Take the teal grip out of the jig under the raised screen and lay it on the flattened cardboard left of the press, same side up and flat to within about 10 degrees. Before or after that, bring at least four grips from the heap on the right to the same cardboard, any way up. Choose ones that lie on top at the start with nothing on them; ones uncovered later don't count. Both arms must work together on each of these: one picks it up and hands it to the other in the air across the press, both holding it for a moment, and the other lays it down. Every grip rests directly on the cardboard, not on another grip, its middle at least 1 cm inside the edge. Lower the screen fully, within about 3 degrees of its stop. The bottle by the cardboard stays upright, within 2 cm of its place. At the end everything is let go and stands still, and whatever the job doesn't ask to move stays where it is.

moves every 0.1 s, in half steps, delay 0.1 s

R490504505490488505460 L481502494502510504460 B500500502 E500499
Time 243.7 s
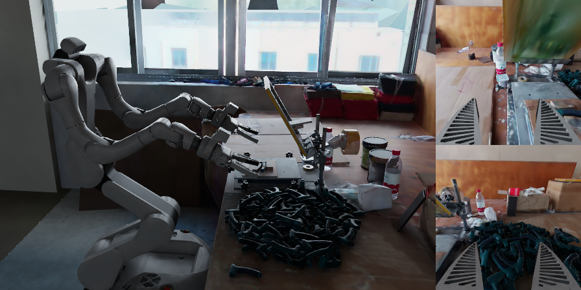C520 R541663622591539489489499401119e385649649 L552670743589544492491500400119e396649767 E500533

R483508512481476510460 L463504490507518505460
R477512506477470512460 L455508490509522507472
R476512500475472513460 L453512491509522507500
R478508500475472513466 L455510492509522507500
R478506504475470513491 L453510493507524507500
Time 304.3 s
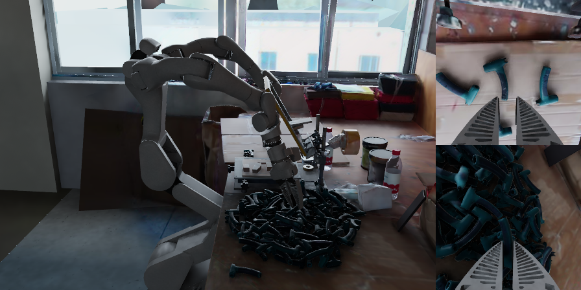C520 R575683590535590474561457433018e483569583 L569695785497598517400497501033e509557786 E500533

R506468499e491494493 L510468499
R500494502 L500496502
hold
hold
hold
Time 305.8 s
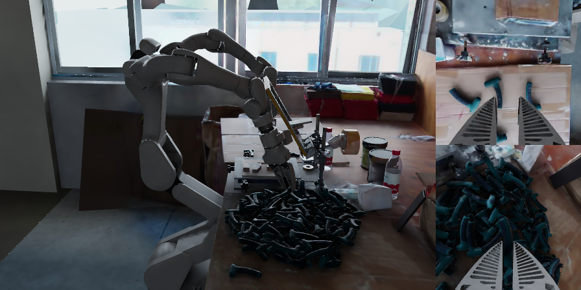C520 R570674605539592495567468433018e471566576 L564681773498600497400499503044e498550798 E500533

R482484564528486495490 L480470440468504499500
R487486552524490496490e456526478 L485474451474504499500
R487486554524490496490e458530482 L485474451474502497500
R480490566530486495490 L482470439468504497500
R481494554524490498490 L487474449472502499500e478504518
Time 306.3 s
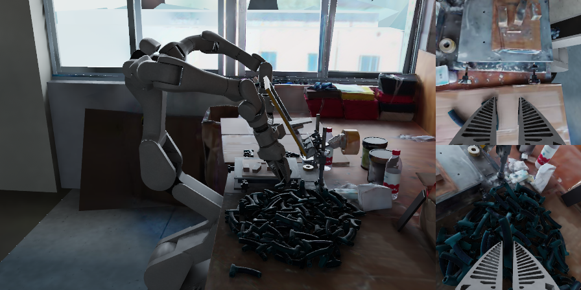C520 R566671619541589519573480435018e461571571 L560675760499596473400501506044e489552806 E500533

R485490552524490498490 L487476451472502499500e483504514
R484486566528486495490 L490470443470504497500
R485490552524490496490 L493474452476502496500
R483494554524488498490 L489478453474502499500
R480494566528486497490e484512498 L486474439468504499500
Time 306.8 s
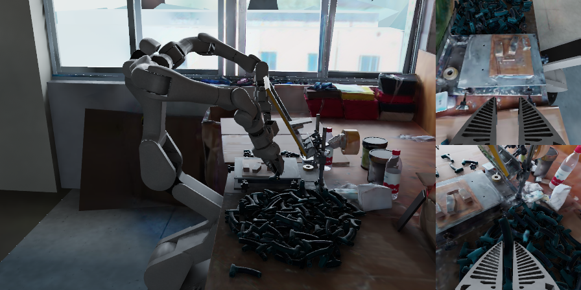C520 R562668633540582541580491440018e453577568 L556670748498587452400503509044e485555811 E500533

R485498550522490498490 L487482453474502499500
R491486551524490496490 L485484453474502501500
R486484564530486495490 L486478439468504499500e508510497
R485496550522488498490 L489486453476502498500e511504493
R485498552522490498490 L493482452476504498500
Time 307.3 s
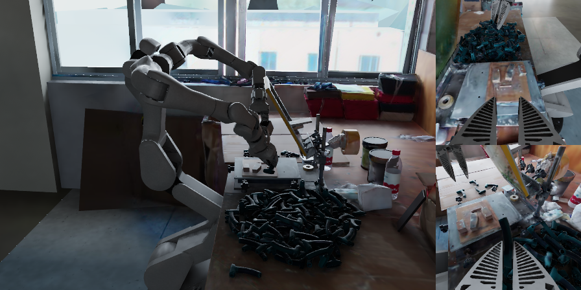C520 R557667648536570562586501449018e450581568 L551665735497573431401505510044e484560812 E500533

R482492566528486497490 L494470438470504497500
R483496552524488498490e519500504 L489488455476502498500
R483500554522488498490e527502505 L489490451476502498500
R486490566526486495490 L490482439470504499500
R485494554522488498490 L487490451476504500500
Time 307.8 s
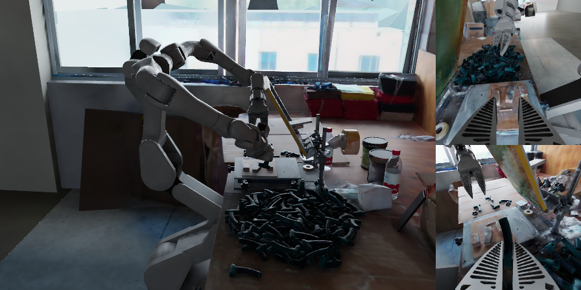C520 R553665662531554579591508459018e454583569 L549659721496555416401510511044e488564811 E500533

R481504552522488500490 L487496453476504500500
R482496566528486497490 L490486439468502499500
R481502554522488500490 L489494451476502500500
R479506554522488500490 L487500451476504502500e539540470
R484498558526488497490 L494490444472504501500e543548464
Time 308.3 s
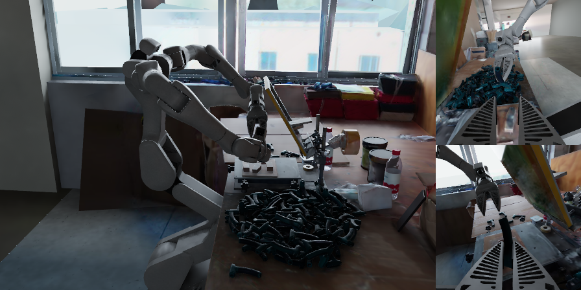C520 R550663676522536591595513471018e462589572 L547656709494534406401513511044e495573806 E500533

R481504554522488498490 L487498447476504500500
R484506544516490498490 L486502457484502500500
R489502535514492499490 L492498465488502499500
R491500529512494499490 L499494468490502501500
R492500523510496499490 L499496474492500501500
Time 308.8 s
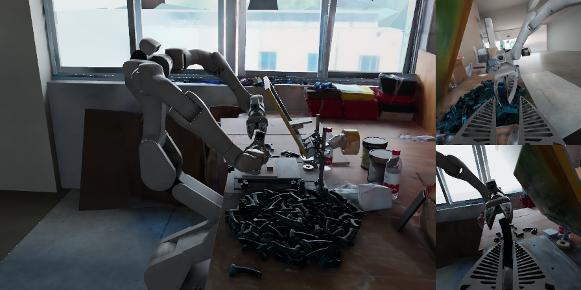C520 R547663687515520597597515482018e470598577 L545654698492519402402515511044e502581800 E500533

R496498519508496499490 L498498478
R497500514506496499490 L500496482494500499500
R499498514506498499490 L498494484
R499498514506498499490 L501496486496500500500
R497496512506498499490 L503494486496500500500
